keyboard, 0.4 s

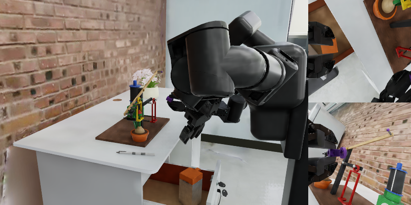R 74 276 1050, -92 -24 -30, -31 93 21, 18. L 134 385 884, -14 86 49, 80 -20 57, 19. Camera 423, 0 27 96, 100 0 0

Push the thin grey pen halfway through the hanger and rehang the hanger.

R> x18 L> a17 r2 w1 k1 q5 j1
